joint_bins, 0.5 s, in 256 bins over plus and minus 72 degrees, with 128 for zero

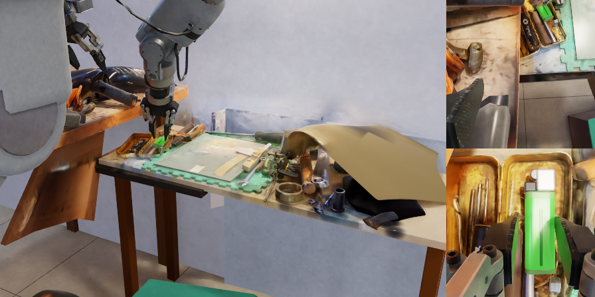R joints 9 90 -83 55 130 -24 32, 573 146 27, 28 24 -93, 34 -93 -14, 29. L joints -22 -27 79 -139 -125 3 -71, 380 179 240, 50 0 -86, 0 -100 0, 72. Camera -412 -573 474, 82 44 -37, 48 -88 0

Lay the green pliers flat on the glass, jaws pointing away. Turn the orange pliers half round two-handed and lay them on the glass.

129 125 130 134 129 128 132 71 128 128 128 128 128 128 128 184
